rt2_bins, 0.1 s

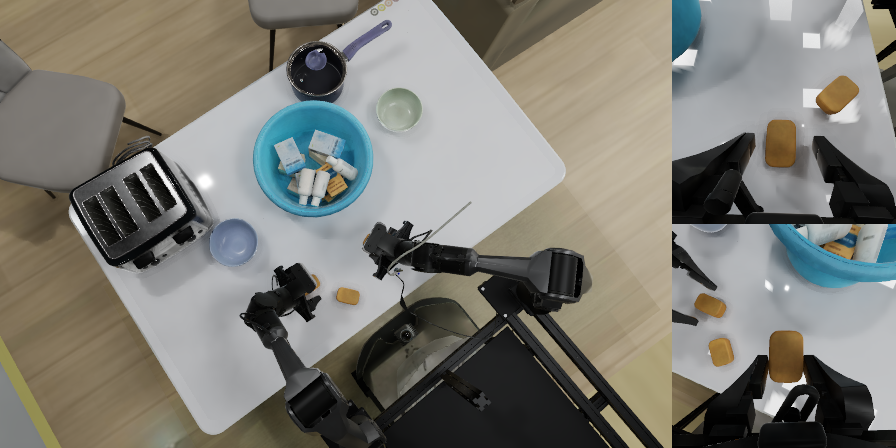R 337 -27 117, 36 17 -92, 38 -93 -2, 40. L 374 182 36, -5 -51 -86, -100 7 1, 67. Camera 299 137 1258, 13 -10 -99, -61 -80 0

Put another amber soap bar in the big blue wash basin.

0 137 126 134 129 126 127 159 128 128 126 127 129 128 78
